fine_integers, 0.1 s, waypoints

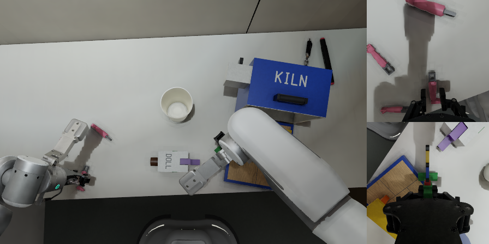R 518 -94 116, 0 1 -100, 72 69 1, 14. L 450 313 43, 6 -4 -100, -31 -95 2, 23. Camera 444 10 866, 19 1 -98, 1 -100 -1
51803,-9391,11557,-12323,-28875,-128,1382,44974,31289,4254,30745,-4883,972,2341

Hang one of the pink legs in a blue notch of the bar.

51776,-9297,11540,-12263,-28888,-90,76,44959,31176,1486,30748,-4750,657,2173
